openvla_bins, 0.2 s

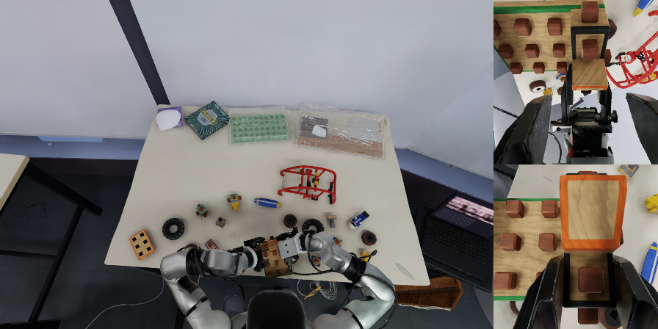R 111 267 872, -63 24 74, -19 -97 15, 31. L 58 269 810, 57 3 82, -19 -97 16, 57. Camera 1021, 0 -48 -88

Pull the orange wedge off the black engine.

128 128 128 128 128 128 54 131 129 136 128 130 127 176
